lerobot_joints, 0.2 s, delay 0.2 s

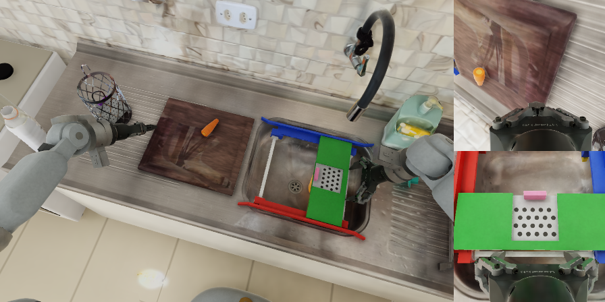R joints 28 51 -83 73 37 -21 -62, 557 -184 122, 1 31 -95, 100 -1 0, 102. L joints 23 -5 31 -82 61 -38 -4, 571 459 158, 61 -39 -69, -10 83 -55, 0. Camera 173 102 1025, 40 11 -91, 27 -96 0
{"right_j1.pos": 28.1, "right_j2.pos": 50.8, "right_j3.pos": -82.9, "right_j4.pos": 73.0, "right_j5.pos": 36.7, "right_j6.pos": -21.4, "right_j7.pos": -62.0, "right_grip.pos": 100, "left_j1.pos": 22.7, "left_j2.pos": -5.0, "left_j3.pos": 31.5, "left_j4.pos": -82.2, "left_j5.pos": 60.8, "left_j6.pos": -37.8, "left_j7.pos": -4.2, "left_grip.pos": 0}

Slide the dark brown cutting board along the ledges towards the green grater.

{"right_j1.pos": 28.1, "right_j2.pos": 50.8, "right_j3.pos": -82.9, "right_j4.pos": 73.0, "right_j5.pos": 36.7, "right_j6.pos": -21.4, "right_j7.pos": -62.0, "right_grip.pos": 100, "left_j1.pos": 23.4, "left_j2.pos": -4.6, "left_j3.pos": 32.0, "left_j4.pos": -80.6, "left_j5.pos": 64.5, "left_j6.pos": -36.1, "left_j7.pos": -8.3, "left_grip.pos": 0}
